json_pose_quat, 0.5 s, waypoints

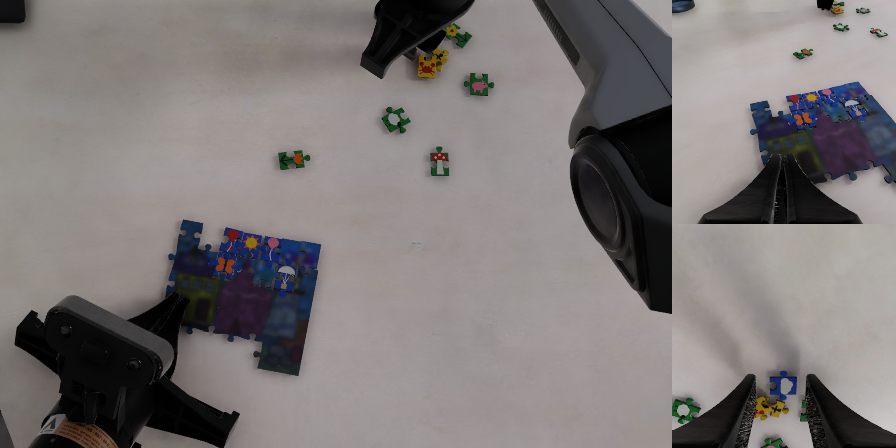R 450 -125 21, 2 1 -100, 82 -58 1, 31. L 214 64 12, 78 -38 -50, -44 -90 -1, 1. Camera 19 -10 831, 31 -6 -95, -1 -100 6
{"right": {"position": [0.450, -0.125, 0.021], "rotation": [0.000, 0.888, 0.461, 0.012], "gripper": 0.031}, "left": {"position": [0.214, 0.064, 0.012], "rotation": [0.110, 0.844, -0.198, 0.486], "gripper": 0.001}}

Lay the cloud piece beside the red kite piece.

{"right": {"position": [0.450, -0.125, 0.009], "rotation": [0.000, 0.888, 0.461, 0.001], "gripper": 0.032}, "left": {"position": [0.213, 0.065, 0.010], "rotation": [0.110, 0.845, -0.205, 0.482]}}
